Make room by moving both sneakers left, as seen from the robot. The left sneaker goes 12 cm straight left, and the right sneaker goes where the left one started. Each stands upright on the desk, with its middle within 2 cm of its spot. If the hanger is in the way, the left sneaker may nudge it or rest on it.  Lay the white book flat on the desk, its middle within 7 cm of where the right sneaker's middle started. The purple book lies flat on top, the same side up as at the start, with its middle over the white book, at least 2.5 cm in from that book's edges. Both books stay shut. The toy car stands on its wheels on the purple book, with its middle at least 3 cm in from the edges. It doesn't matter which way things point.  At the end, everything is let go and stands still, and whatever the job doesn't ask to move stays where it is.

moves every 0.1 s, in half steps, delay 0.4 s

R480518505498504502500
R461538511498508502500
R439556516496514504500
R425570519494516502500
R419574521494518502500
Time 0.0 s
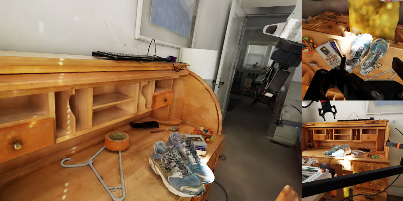C515 R587527378488597523454515412083e671445274

R437556518494514502500
R435552522494514502500
R432550526496514504500
R422554527496516504500
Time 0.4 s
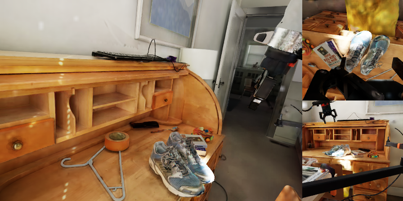C515 R579535380488597522449513415083e666441280

R433546524496514502500
R429550525494514502500
R426552527494516504500
R420558529494518504500
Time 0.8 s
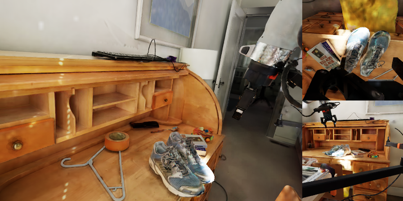C515 R571544381488597521443511418083e656437288

R431550524496514502500
R429554525496514502500
R424556527496516504500
R418562527494518504500
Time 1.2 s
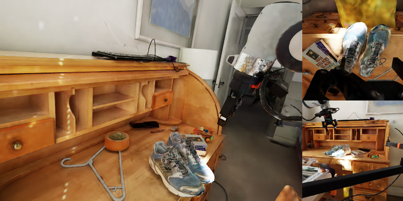C515 R563551383488597520438508422083e646435296

R429552525496514504500
R429554525496514504500
R431550524496514504500
R433546522496514504500
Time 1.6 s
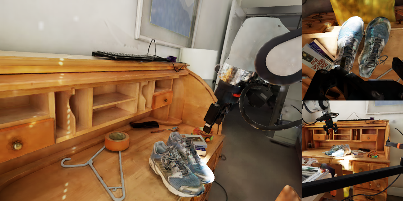C515 R555559386488597519433506426083e635435304

R437542522496512504500
R447534519496510504500
R455528517498508504500
R461522515498508504500
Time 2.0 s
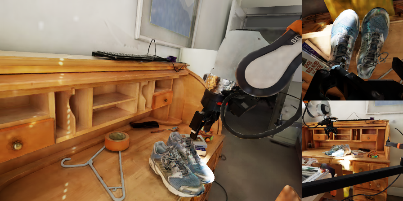C515 R547567388488598518428504430083e625437312

R465518512498508504500
R467516510498506504500
R469514510498506504500
R469514510498506504500
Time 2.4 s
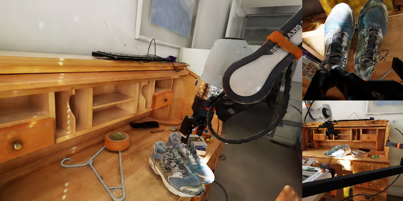C515 R542572389488598517426503433083e619439316

R468514508498506504500
R472510508500506504500
R476506506
R482502505
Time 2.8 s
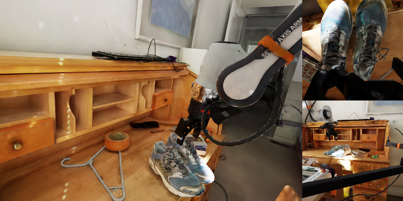C515 R539574390488598517425502434083e616440318

R486500507
R486498507
R488498507
R490500507
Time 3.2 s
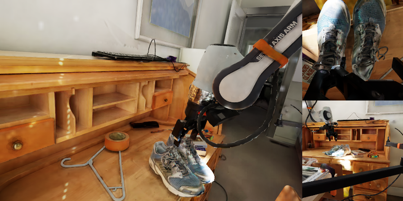C515 R537576390487598517424501435083e614441319

R492502503
R494502500
hold
hold
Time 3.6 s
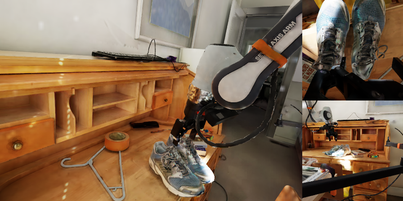C515 R536575391487598517423501436083e614441319

hold
hold
hold
R498520504498498500500
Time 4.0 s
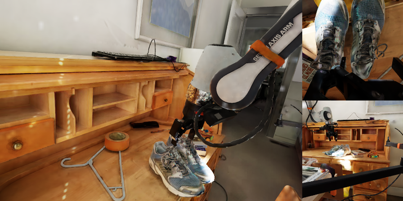C515 R536576391487598517423501436083e613442320

R492540506
R489562511
R487578515
R487580519498494498500
R487578519
R487570521
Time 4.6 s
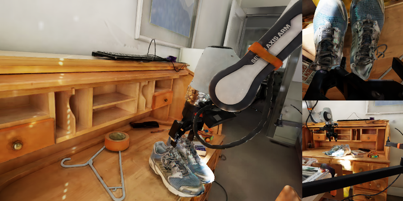C515 R535579391486598517422500437083e611443322

R489562521
R491542517
R493536514
R495530512
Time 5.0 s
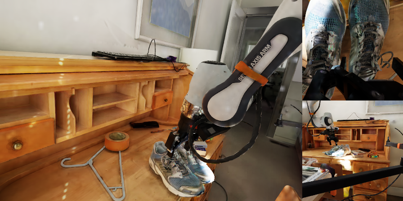C515 R533590392487598516423500436083e604448327

R497528512
R497524510
R499522510
R499520510
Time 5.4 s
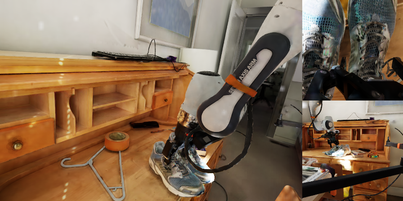C515 R532597394487598516423500436083e600452331

R499520510
R499520510
R499518508
R499512508
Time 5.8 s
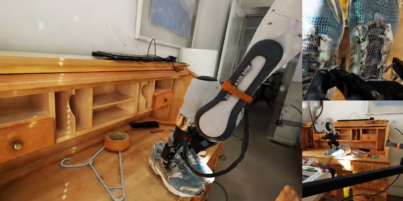C515 R532600394487598516423500436083e597454332

R500508506
R500502506
R502500506
R502500506
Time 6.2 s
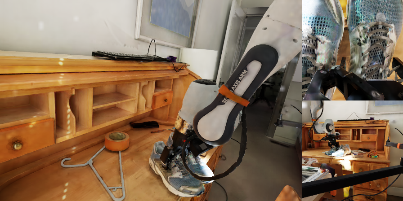C515 R531603395487598516423500436083e596456333

R502500506
R502500504
hold
hold
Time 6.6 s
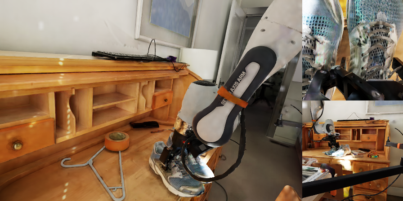C515 R531603395487598516423500436083e596457334

R502500504
R502500504
R502500504500500500460
R502500504500500500460
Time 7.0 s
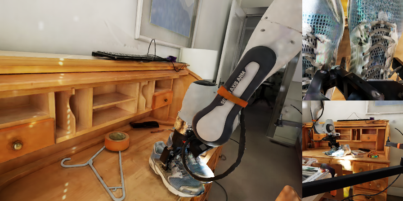C515 R531603395487598515424500435083e596457334

R504500504500500498460
R506502504500502498460
R506502504500502498460
R506502504500502498460
